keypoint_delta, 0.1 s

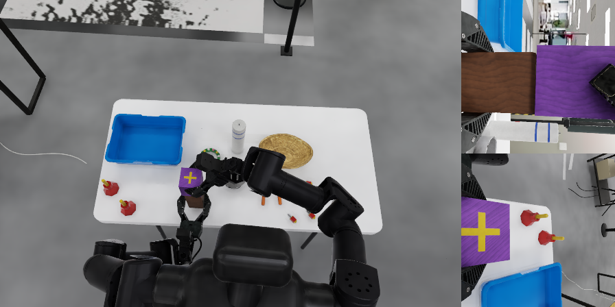R -134 1068 412, -71 70 6, 7 -1 100, 73. L -124 1208 416, 6 -1 100, 100 -1 -6, 73. Camera 1298, 1 90 44, 100 -1 0

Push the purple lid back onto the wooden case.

R500503500502500513501501487 L500500500505500500496500500
